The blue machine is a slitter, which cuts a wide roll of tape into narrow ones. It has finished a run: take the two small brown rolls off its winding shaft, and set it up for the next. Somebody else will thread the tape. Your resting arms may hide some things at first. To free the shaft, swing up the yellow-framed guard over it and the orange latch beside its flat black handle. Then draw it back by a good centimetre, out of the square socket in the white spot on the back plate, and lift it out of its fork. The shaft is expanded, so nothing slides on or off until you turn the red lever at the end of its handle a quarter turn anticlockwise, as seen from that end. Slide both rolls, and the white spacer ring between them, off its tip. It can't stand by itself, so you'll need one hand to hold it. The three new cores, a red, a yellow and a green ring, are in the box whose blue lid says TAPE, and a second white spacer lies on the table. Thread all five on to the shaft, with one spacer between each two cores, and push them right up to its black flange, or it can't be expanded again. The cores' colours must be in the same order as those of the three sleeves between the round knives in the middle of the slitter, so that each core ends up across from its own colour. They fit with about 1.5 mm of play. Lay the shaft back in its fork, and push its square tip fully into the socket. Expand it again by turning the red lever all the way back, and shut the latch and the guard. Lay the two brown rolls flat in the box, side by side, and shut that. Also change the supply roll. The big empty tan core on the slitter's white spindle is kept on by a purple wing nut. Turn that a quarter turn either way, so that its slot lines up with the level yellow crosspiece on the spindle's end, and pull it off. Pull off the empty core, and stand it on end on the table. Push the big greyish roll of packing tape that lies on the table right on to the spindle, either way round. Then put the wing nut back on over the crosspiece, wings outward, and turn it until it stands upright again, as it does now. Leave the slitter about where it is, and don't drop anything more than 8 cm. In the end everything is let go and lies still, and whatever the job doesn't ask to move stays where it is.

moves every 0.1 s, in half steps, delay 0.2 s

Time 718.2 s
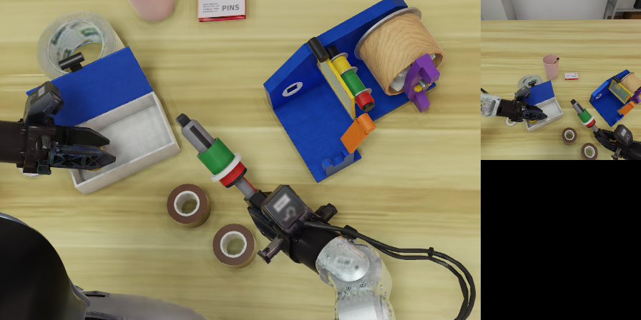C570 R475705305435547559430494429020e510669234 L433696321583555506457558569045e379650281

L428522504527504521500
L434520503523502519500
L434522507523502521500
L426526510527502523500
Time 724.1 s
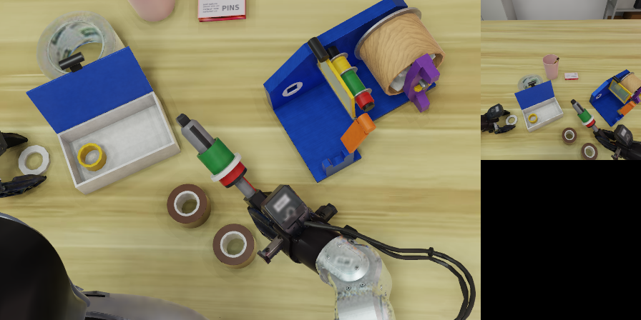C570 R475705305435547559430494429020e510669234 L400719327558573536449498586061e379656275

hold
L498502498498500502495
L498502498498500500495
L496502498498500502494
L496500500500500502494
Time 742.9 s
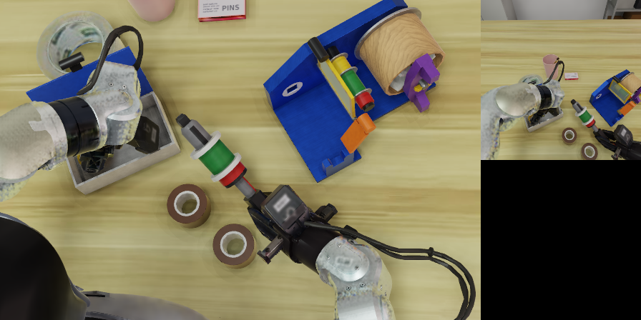C570 R475705305435548559430494429020e510669234 L418717324454588487499515599036e422648303

hold
hold
hold
L506488502
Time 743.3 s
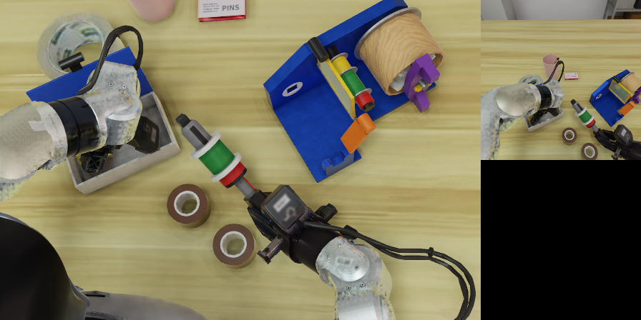C570 R475705305435548559430494429020e510669234 L418717324454588487499515599036e422647303

L512474505
L518466505
L518464505
L516468503
L514472501
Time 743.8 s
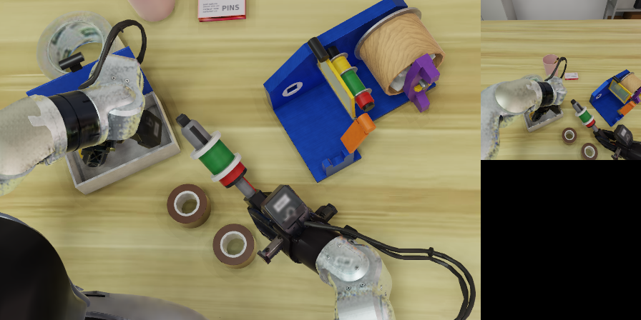C570 R475705305435548559430494429020e510669234 L420713325454588487500514599036e423645303

L512480501498502496500
L510484501496508494500
L510486501495514490500
L512486503495518486500
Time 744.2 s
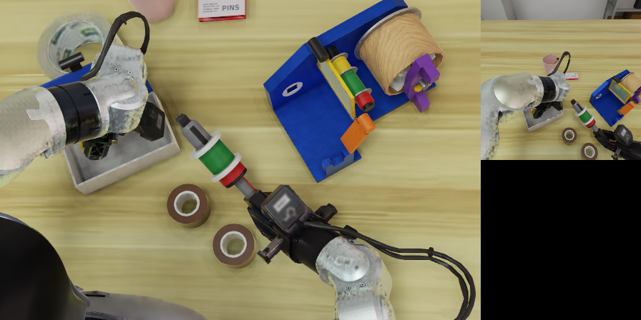C570 R475705305435548559430494429020e510669234 L421709326454588488501515599036e423642304

L516486505495524480500
L518486507495530478500
L520486509497534474500
L524486509499538472500
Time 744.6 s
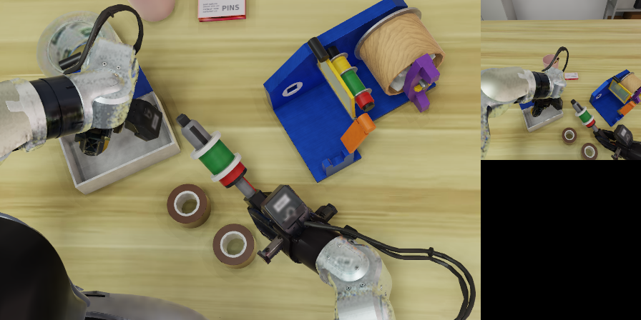C570 R475705305435548559430494429020e510669234 L422707327459591490513517598036e419638305

L527484511501540472500
L527484513505542472500
L529484515504542470500
L529484515506542470500
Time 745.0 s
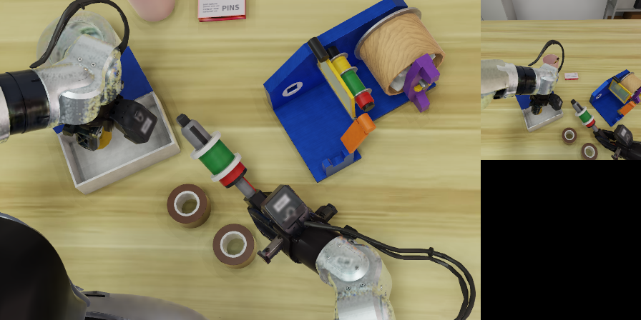C570 R475705305435548559430494429020e510669234 L424705328471596496535515592036e412634305

L533484514508542470500
L533482512509542472500
L533482512511542471500
L533480512510542469500
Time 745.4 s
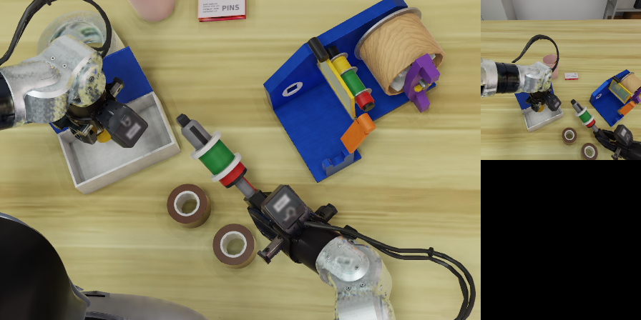C570 R475705305435548559430494429020e510669234 L427704330487599503557505582036e405631304

L533480512512542469500
L535482510512542469500
L534482508511540471500
L532482506511540471500
